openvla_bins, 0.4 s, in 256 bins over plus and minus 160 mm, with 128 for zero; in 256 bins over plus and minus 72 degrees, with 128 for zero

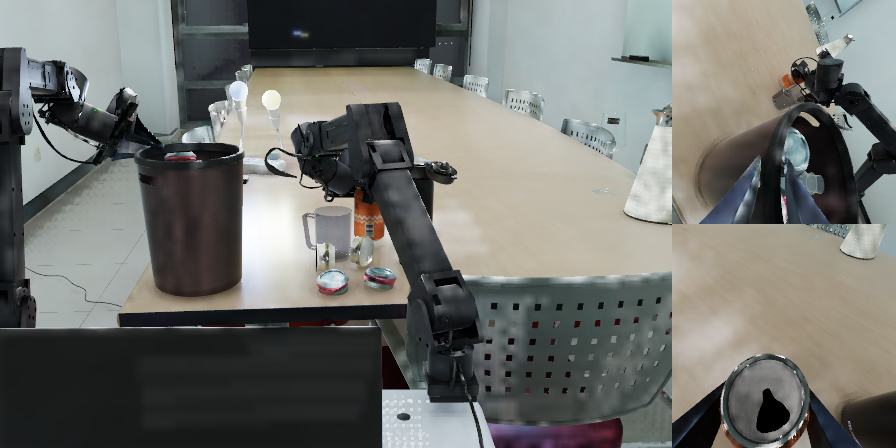R 70 -59 1490, 61 31 73, 72 17 -68, 59. L -338 -139 1308, 81 33 49, 59 -55 -59, 19. Camera 488, -1 -96 -29

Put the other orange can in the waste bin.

126 121 123 128 128 128 150 128 128 128 128 128 128 42
